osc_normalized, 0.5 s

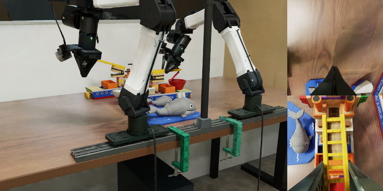R 421 -113 147, 4 57 -82, 100 -8 0, 32. L 200 353 206, 19 9 -98, 98 11 19, 0. Camera -784 651 379, 86 -46 -24, -47 -88 0

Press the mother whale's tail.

[-0.006, -0.007, -0.026, 0.094, -0.011, -0.009, 0.40, 0.000, 0.000, 0.000, 0.000, 0.000, 0.000, 1.00]
